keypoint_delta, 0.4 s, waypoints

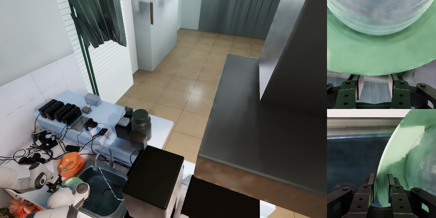R -621 1428 602, -33 92 22, -86 -39 34, 15. L -848 1451 674, 18 98 -4, -25 0 -97, 32. Camera 1512, 0 66 75, 100 0 0

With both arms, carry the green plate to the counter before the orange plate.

R418488491477491499502502487 L472488471510496488512498497
